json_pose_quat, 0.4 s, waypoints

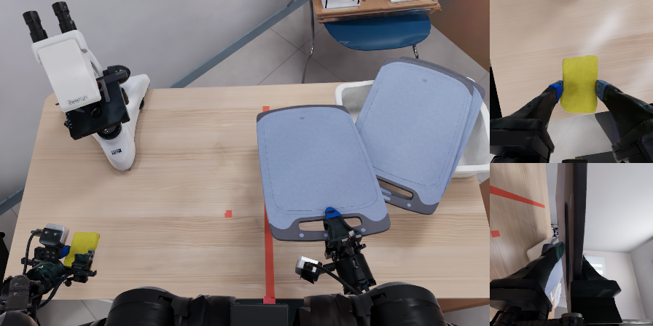R 225 -122 223, 96 25 -14, 14 1 99, 10. L 186 434 86, 57 -11 -81, -18 -98 1, 51. Camera -3 1 994, 40 5 -91, -1 -100 -6
{"right": {"position": [0.225, -0.122, 0.223], "rotation": [0.394, 0.468, 0.592, 0.524], "gripper": 0.010}, "left": {"position": [0.186, 0.434, 0.086], "rotation": [0.030, 0.948, -0.083, 0.304], "gripper": 0.051}}

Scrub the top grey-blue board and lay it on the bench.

{"right": {"position": [0.224, -0.087, 0.224], "rotation": [0.308, 0.358, 0.645, 0.600], "gripper": 0.000}, "left": {"position": [0.188, 0.434, 0.088], "rotation": [0.028, 0.948, -0.084, 0.304], "gripper": 0.010}}
